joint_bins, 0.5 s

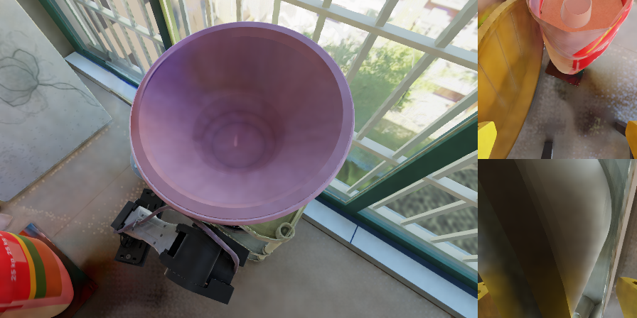R joints 166 144 27 30 -36 10, -216 -192 122, -33 -50 -80, 51 62 -60, 77. L joints -15 76 97 -83 -6 -13, 249 72 633, 48 -14 -87, -26 -97 1, 94. Camera -270 -53 958, -3 -46 -89, -100 6 0

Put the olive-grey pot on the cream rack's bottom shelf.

129 127 127 130 129 129 211 128 128 128 128 128 128 255
